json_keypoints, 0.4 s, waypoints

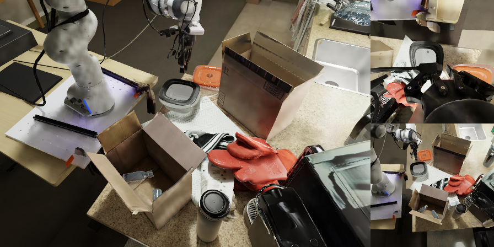R 292 279 151, 2 -35 -94, -7 93 -35, 41. Camera 652 -551 845, -25 59 -77, 92 39 0
{"arm": {"points": [289.5, 320.5, 263.9, 294.3, 250.1, 162.0, 290.0, 307.4, 140.7]}}

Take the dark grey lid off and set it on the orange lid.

{"arm": {"points": [296.8, 335.1, 242.3, 303.0, 261.7, 142.5, 298.2, 319.1, 119.4]}}
